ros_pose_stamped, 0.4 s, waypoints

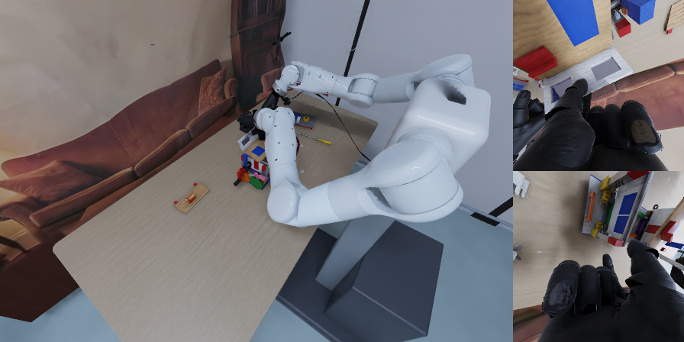R 557 -173 154, -44 73 -53, -74 5 68, 43, tips 1 -124 193, 2 -174 196, -6 -136 119, 4 -135 105, 26 -135 103. L 561 -42 198, 3 -50 -86, 100 4 1, 0, tips 29 146 182, 23 160 180, -2 143 106, 14 142 90, 40 133 86. Camera 75 610 843, 39 -54 -75, -81 -59 0
right_pose: {position: {x: 0.5566, y: -0.1726, z: 0.1545}, orientation: {x: -0.490, y: 0.723, z: 0.486, w: 0.027}}
right_gripper: {position: 0.0429}
right_thumb: {thumb_x: 0.0009, thumb_y: -0.1240, thumb_z: 0.1926}
right_index: {index_x: 0.0021, index_y: -0.1742, index_z: 0.1960}
right_middle: {middle_x: -0.0057, middle_y: -0.1359, middle_z: 0.1189}
right_ring: {ring_x: 0.0041, ring_y: -0.1345, ring_z: 0.1050}
right_little: {little_x: 0.0256, little_y: -0.1354, little_z: 0.1029}
left_pose: {position: {x: 0.5612, y: -0.0418, z: 0.1981}, orientation: {x: 0.669, y: 0.695, z: -0.177, w: 0.193}}
left_gripper: {position: 0.0000}
left_thumb: {thumb_x: 0.0292, thumb_y: 0.1460, thumb_z: 0.1816}
left_index: {index_x: 0.0230, index_y: 0.1603, index_z: 0.1800}
left_middle: {middle_x: -0.0015, middle_y: 0.1426, middle_z: 0.1058}
left_ring: {ring_x: 0.0141, ring_y: 0.1423, ring_z: 0.0899}
left_little: {little_x: 0.0395, little_y: 0.1332, little_z: 0.0861}

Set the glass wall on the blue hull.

right_pose: {position: {x: 0.5568, y: -0.1737, z: 0.1540}, orientation: {x: -0.490, y: 0.724, z: 0.485, w: 0.026}}
right_gripper: {position: 0.0450}
right_thumb: {thumb_x: 0.0014, thumb_y: -0.1244, thumb_z: 0.1924}
right_index: {index_x: 0.0024, index_y: -0.1737, index_z: 0.1958}
left_pose: {position: {x: 0.5616, y: -0.0424, z: 0.1974}, orientation: {x: 0.660, y: 0.708, z: -0.156, w: 0.196}}
left_thumb: {thumb_x: 0.0289, thumb_y: 0.1460, thumb_z: 0.1817}
left_little: {little_x: 0.0394, little_y: 0.1333, little_z: 0.0859}
